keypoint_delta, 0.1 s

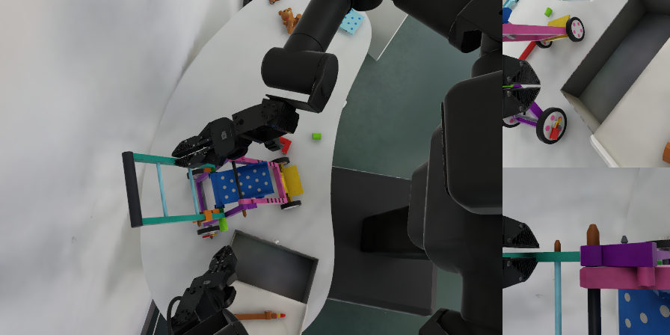R -155 702 188, -85 49 -17, 20 0 -98, 12. L -56 803 -9, 16 82 55, -91 33 -23, 5. Camera 963, 0 97 24, 100 0 0

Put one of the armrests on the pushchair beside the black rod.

R500500500502500488498500512 L515499483467519473508502501
